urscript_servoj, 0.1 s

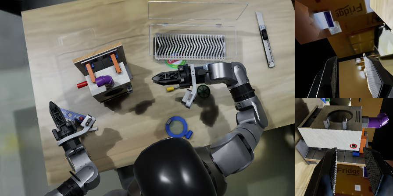R joints -15 -42 -8 4 -28 -70 29, 254 -90 140, 38 91 -14, 6 13 99, 31. L joints -36 74 -74 -43 24 76 27, 320 200 132, 100 3 0, 0 26 -96, 32. Camera 100 19 931, 15 -8 -99, -46 -89 0
servoj([-0.2571, -0.7264, -0.1467, 0.0613, -0.4922, -1.2219, 0.5091]) # right
rq_move(159) # right
servoj([-0.6288, 1.2960, -1.2869, -0.7465, 0.4171, 1.3217, 0.4720]) # left
rq_move(155) # left

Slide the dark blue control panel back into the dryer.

rq_move(158) # right
servoj([-0.5601, 1.2939, -1.1041, -0.8029, 0.2390, 1.3044, 0.4026]) # left
rq_move(157) # left
